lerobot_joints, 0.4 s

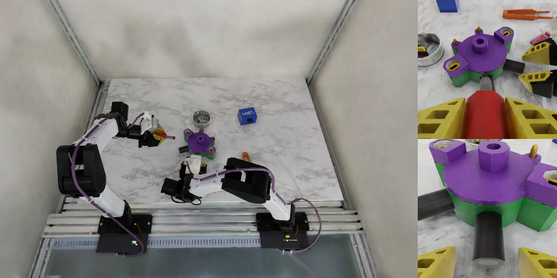R joints 78 124 70 -24 65 77, 241 38 31, 90 -13 -42, -14 -99 0, 51. L joints 3 94 62 -47 60 76, 312 168 149, 12 -87 -48, -99 -14 1, 30. Camera -171 -4 943, 51 -2 -86, -1 -100 1
{"right_j1.pos": 77.5, "right_j2.pos": 123.8, "right_j3.pos": 70.1, "right_j4.pos": -23.9, "right_j5.pos": 64.5, "right_j6.pos": 76.6, "right_grip.pos": 55, "left_j1.pos": 3.2, "left_j2.pos": 93.7, "left_j3.pos": 62.2, "left_j4.pos": -47.4, "left_j5.pos": 60.3, "left_j6.pos": 76.3, "left_grip.pos": 32}

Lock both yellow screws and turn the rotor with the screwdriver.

{"right_j1.pos": 76.1, "right_j2.pos": 124.3, "right_j3.pos": 69.8, "right_j4.pos": -21.2, "right_j5.pos": 63.4, "right_j6.pos": 74.5, "right_grip.pos": 55, "left_j1.pos": 3.2, "left_j2.pos": 93.7, "left_j3.pos": 62.2, "left_j4.pos": -47.4, "left_j5.pos": 60.3, "left_j6.pos": 76.3, "left_grip.pos": 0}
